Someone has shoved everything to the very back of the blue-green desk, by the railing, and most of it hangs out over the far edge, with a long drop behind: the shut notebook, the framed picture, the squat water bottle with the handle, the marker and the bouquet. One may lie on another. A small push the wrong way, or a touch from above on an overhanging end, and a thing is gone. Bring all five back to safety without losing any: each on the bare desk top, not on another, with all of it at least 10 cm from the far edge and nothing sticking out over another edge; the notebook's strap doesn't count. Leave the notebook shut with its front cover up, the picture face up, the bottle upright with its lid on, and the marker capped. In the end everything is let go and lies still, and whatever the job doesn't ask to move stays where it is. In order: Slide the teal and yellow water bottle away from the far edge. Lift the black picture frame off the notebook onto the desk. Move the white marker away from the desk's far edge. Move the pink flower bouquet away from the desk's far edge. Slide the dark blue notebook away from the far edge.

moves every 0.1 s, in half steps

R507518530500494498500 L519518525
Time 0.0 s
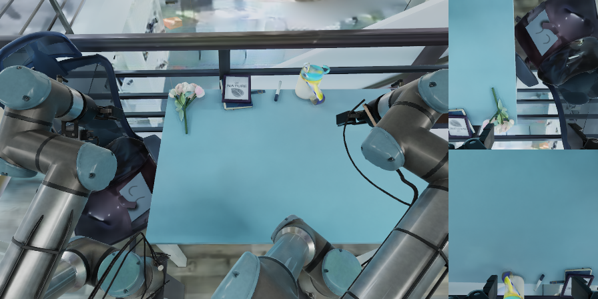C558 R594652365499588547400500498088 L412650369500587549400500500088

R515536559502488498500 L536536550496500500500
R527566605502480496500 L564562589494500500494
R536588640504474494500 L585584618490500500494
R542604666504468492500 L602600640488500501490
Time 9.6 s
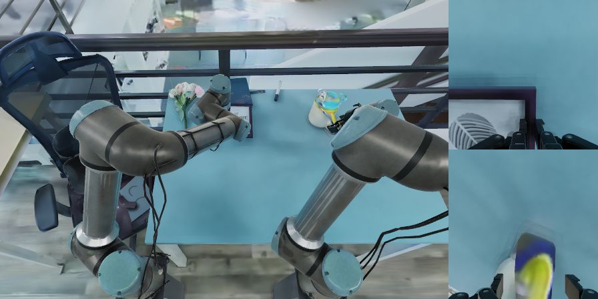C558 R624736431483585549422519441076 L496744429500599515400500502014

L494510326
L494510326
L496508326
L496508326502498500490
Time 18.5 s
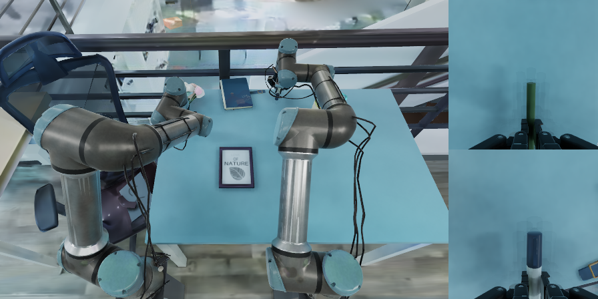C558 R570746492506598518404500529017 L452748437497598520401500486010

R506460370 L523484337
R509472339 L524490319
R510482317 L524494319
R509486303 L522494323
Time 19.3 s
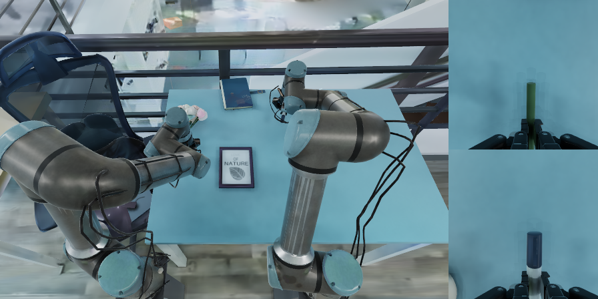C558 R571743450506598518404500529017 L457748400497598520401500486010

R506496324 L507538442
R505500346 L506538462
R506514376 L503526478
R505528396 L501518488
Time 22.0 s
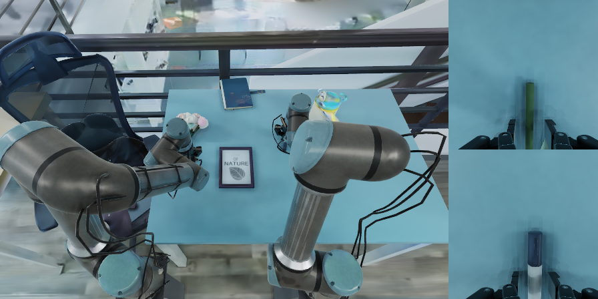C558 R572751420506598518404500529038 L458751394497598520401500486039

R477408525 L531390513
R463424558502488506492 L558384547500502494493
R452442588503478512492 L582384580502504490493
R438462625503470516485 L603388607501504488489
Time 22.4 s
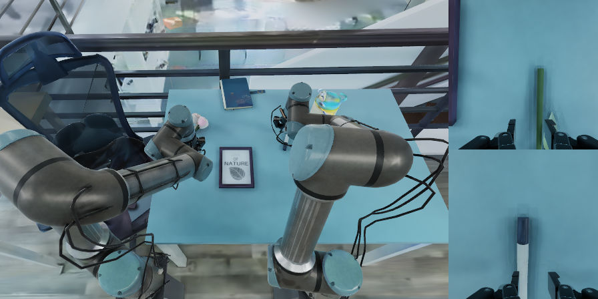C558 R569742426503598519403498526035 L464738398499598520401502486037

R427478651503464520485 L616392627501506486489
R420486672503462522486 L617406645501506486487
R414490684503460522487 L617416657501506486491
R411492690503460522486 L606442673501504484487
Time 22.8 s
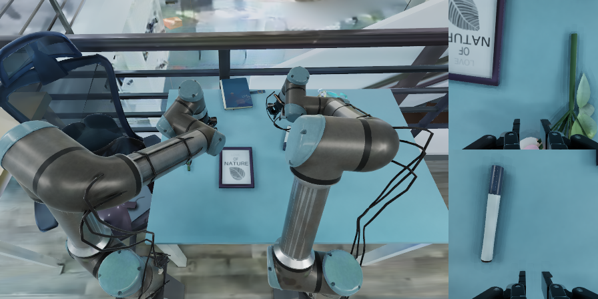C558 R560740446492598520401490511020 L478726415505598521401507489027

R409492692503460522487 L595466686501504484489
R410494688501462520486 L575500695501504484487
R414494682501462520486 L557528702501506484489
R425494658501468518490 L543552704501506484487
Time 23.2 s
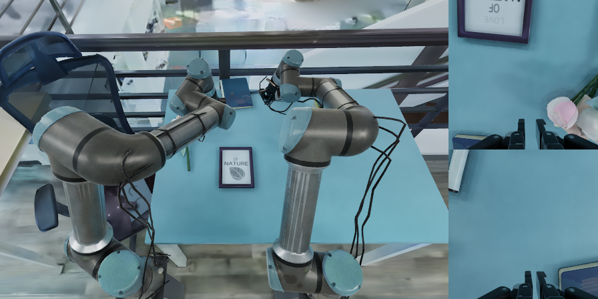C558 R550739468480596518402481495007 L488724438512597521401514491016

R434496635501472516490 L531568705501506484490
R454498594500480510500 L525574699501504486488
R469498559500486506500 L521578693501504486491
R481500531500492504500 L516570667501504488491
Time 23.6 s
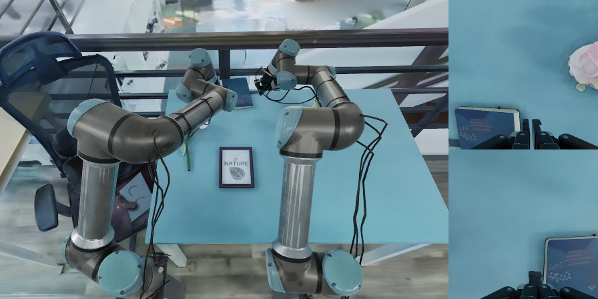C558 R544738481474595516404476486001 L491731459518596521402520493007

R489500515 L513562644502504490494
R494500506 L509544600500502492500
R496500502 L505530562
L502518534
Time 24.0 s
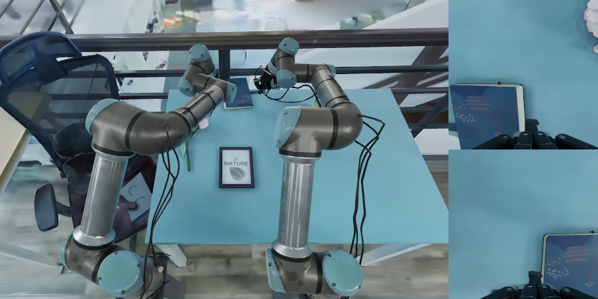C558 R543738483473595516404475484000 L493738476522595522403524494001

L501510516
L500506506
L500504502
hold
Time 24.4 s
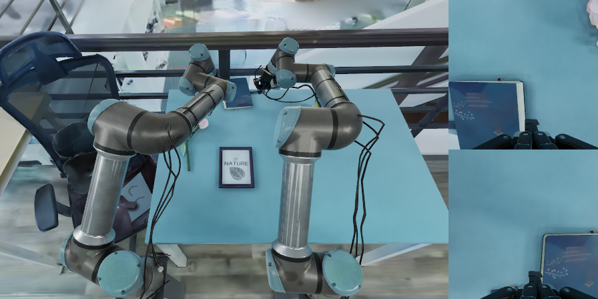C558 R542738483473595516404475484000 L493738477523595521403524494001

hold
hold
hold
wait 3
R492522504 L502526502
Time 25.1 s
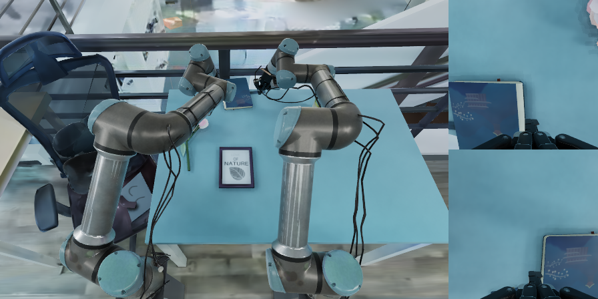C558 R542739483473595516404475484000 L493739477523595521403524494001

R484546509502498500500 L506550506502498500500
R480562511 L508566510
R480580511 L509578512
R482576509 L511572512
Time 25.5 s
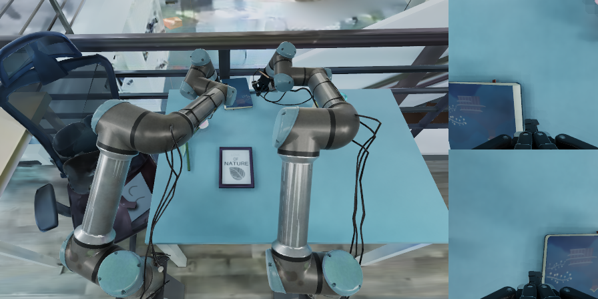C558 R541744484473595517404476484000 L494745478523595522403524493001

R486570509 L511566512
R490552504 L508546508
R494536502 L506530506
R496524502 L504516504
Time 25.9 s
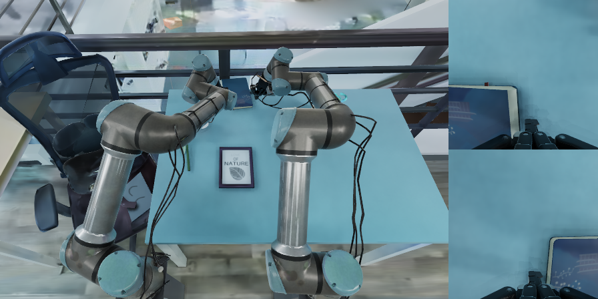C558 R540750485473595517404476483000 L494752479522595522403524493001

R498516500 L504508504
R498512500 L504504502
R498508500 L502502502
hold
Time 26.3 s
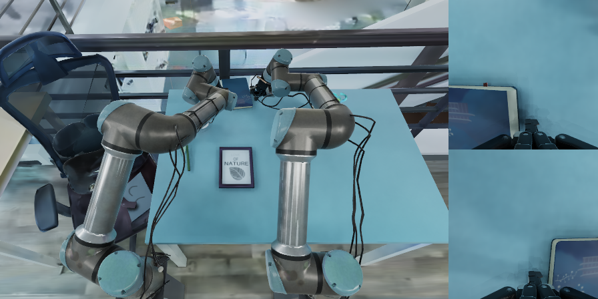C558 R539752485473595516404475483000 L494752479522595522403524493001

hold
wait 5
R494496498 L508498502
R486496499 L514498501
R480496497 L522498503
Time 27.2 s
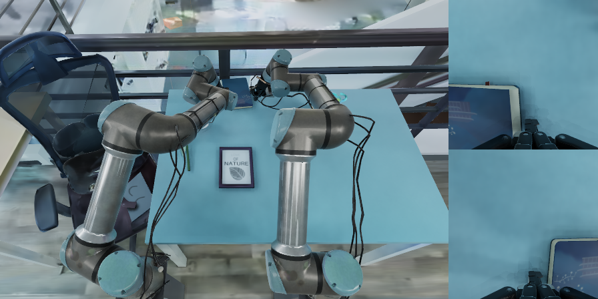C558 R539752485473595516405475483000 L495752480523595522403525493001

R474496497 L526500503
R480496499 L522500501
R484496499 L516500501
R492496500 L508502500
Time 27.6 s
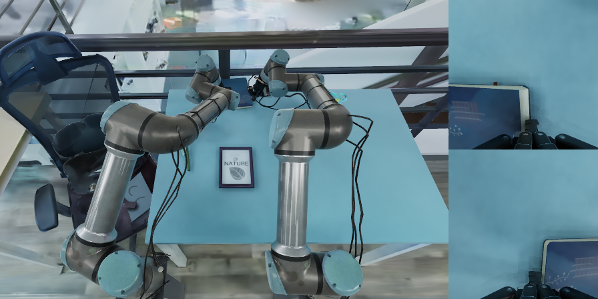C558 R536752484473595516404475484000 L498752480523595522403525493001

R494496500 L504502500
R496496500
R496496500
R496496500
R498498500
R496496500 L502500498
R494494500 L502498500
R499492482 L507496482
R504490466 L512494463
R511490435 L519494435
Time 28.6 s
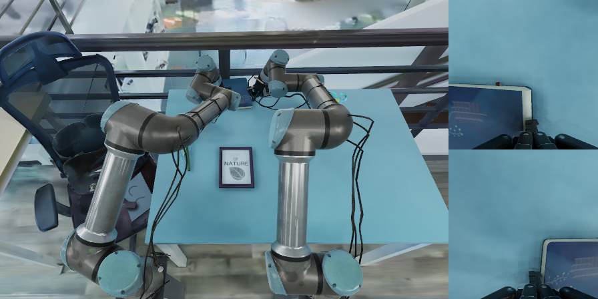C558 R536752483473595516404476484000 L498752479522595522403524493000

R518494413 L526494411
R525494397 L533494392
R527496385 L535494382
R529496381 L537494378
